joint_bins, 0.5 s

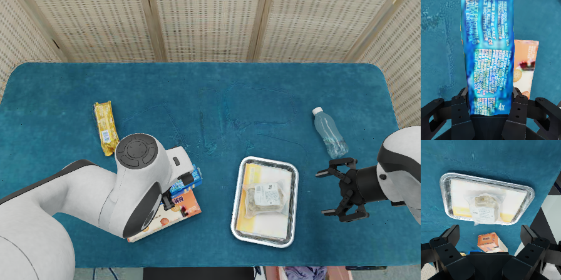R joints -3 -6 -19 -148 34 121 -4, 376 -288 175, -4 57 -82, -100 -7 0, 85. L joints -14 -4 -5 -157 1 152 -5, 372 124 110, -1 2 -100, -86 -51 0, 48. Camera 225 -7 880, 37 1 -93, 5 -100 1

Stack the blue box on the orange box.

128 128 128 128 128 128 128 255 128 128 128 115 127 142 135 145
